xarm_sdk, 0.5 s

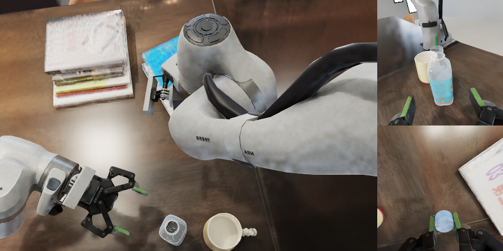R 414 -30 154, 0 0 -100, 99 -14 0, 31. L 223 134 129, -48 -84 -26, -87 50 0, 88. Camera 115 36 848, 39 -5 -92, -13 -99 0
right.set_servo_cartesian([413.7, -30.2, 153.7, 180.0, 0.0, 82.2])
right.set_gripper_position(301)
left.set_servo_cartesian([222.9, 133.9, 128.6, -179.9, -74.9, -120.1])
left.set_gripper_position(850)

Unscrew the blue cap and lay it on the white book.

right.set_servo_cartesian([465.3, -46.5, 134.2, 179.9, 0.2, 79.0])
right.set_gripper_position(0)
left.set_servo_cartesian([223.2, 133.8, 128.4, -180.3, -74.9, -119.7])
